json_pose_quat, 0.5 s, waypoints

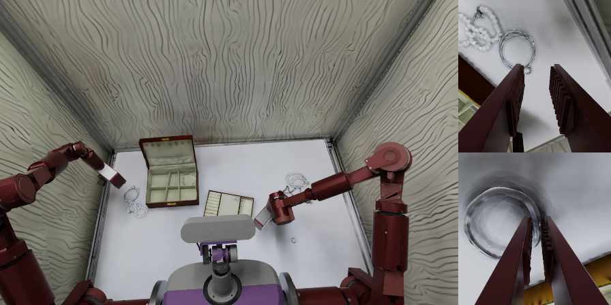R 329 -197 21, 1 -1 -100, -69 72 -1, 7. L 501 459 121, 0 0 -100, 61 79 0, 20. Camera 52 -20 1142, 48 -2 -87, -6 -100 -1
{"right": {"position": [0.329, -0.197, 0.021], "rotation": [0.002, -0.372, 0.928, -0.006], "gripper": 0.007}, "left": {"position": [0.501, 0.459, 0.121], "rotation": [0.002, 0.324, 0.946, -0.001], "gripper": 0.020}}

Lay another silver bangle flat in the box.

{"right": {"position": [0.328, -0.192, 0.053], "rotation": [0.001, -0.374, 0.927, -0.006], "gripper": 0.000}, "left": {"position": [0.501, 0.458, 0.122], "gripper": 0.019}}
